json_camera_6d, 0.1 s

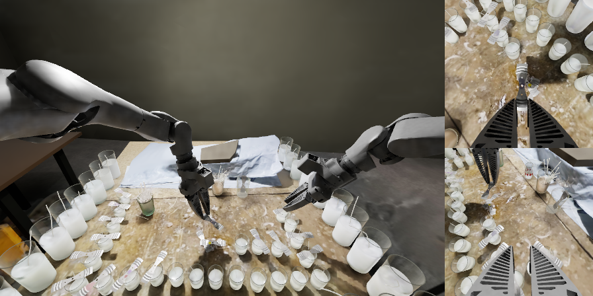R 239 205 652, -47 64 61, 41 -45 79, 32. L -70 255 694, 23 91 33, -62 40 -68, 21. Base. Camera 678, 1 -87 -50
{"right": {"position": [0.239, 0.205, 0.652], "rotation": [-0.782, -0.621, 0.053, 0.414, -0.454, 0.789], "gripper": 0.032}, "left": {"position": [-0.070, 0.255, 0.694], "rotation": [0.751, 0.050, -0.658, -0.618, 0.402, -0.675], "gripper": 0.021}, "base": [0.000, 0.000, 0.000]}

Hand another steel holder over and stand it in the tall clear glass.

{"right": {"position": [0.239, 0.205, 0.653], "rotation": [-0.782, -0.621, 0.053, 0.414, -0.454, 0.789], "gripper": 0.033}, "left": {"position": [-0.041, 0.234, 0.699], "rotation": [0.833, -0.010, -0.553, -0.491, 0.444, -0.749], "gripper": 0.019}, "base": [0.000, 0.000, 0.000]}
